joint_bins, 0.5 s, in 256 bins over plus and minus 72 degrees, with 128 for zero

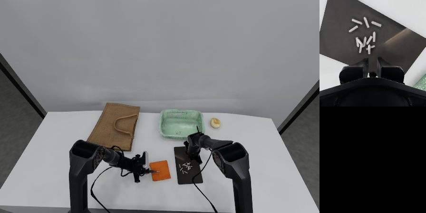R joints 17 125 -72 0 39 81, 358 -160 59, 2 1 -100, 86 52 2, 15. L joints -16 123 -43 86 -33 -21, 280 91 48, 9 -61 -78, 99 10 4, 13. Camera -89 -12 989, 67 4 -74, 4 -100 -2

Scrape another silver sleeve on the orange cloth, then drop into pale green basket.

128 128 128 127 129 129 38 128 128 128 128 128 128 0
